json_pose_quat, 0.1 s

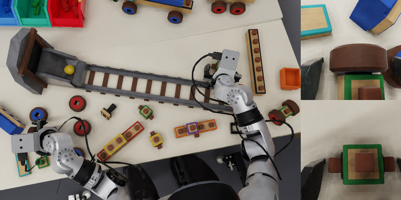R 393 -216 13, 61 -27 -74, -40 -92 1, 74. L 278 393 28, 32 65 -69, 94 -16 29, 69. Camera 138 62 822, 23 -4 -97, -17 -98 0
{"right": {"position": [0.393, -0.216, 0.013], "rotation": [0.077, 0.914, -0.187, 0.351], "gripper": 0.074}, "left": {"position": [0.278, 0.393, 0.028], "rotation": [0.136, -0.664, -0.635, -0.371], "gripper": 0.069}}

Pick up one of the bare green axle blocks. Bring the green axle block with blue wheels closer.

{"right": {"position": [0.394, -0.216, 0.014], "rotation": [0.078, 0.913, -0.186, 0.353], "gripper": 0.070}, "left": {"position": [0.277, 0.394, 0.028], "rotation": [0.137, -0.663, -0.635, -0.372], "gripper": 0.064}}
